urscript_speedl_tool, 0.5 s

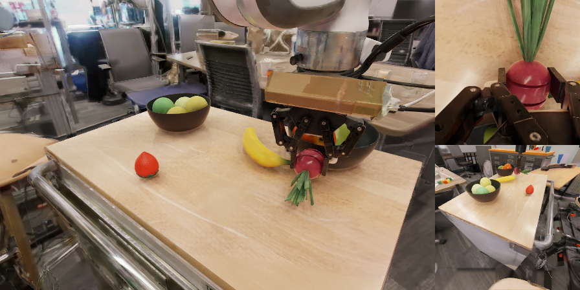R 150 250 386, 0 100 2, -90 -1 44, 48. Camera 292, -2 47 88, 100 3 0

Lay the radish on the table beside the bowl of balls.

speedl(in_tool([0.003, 0.036, -0.012, 0.00, 0.00, 0.01]), a=5)
rq_move(229)
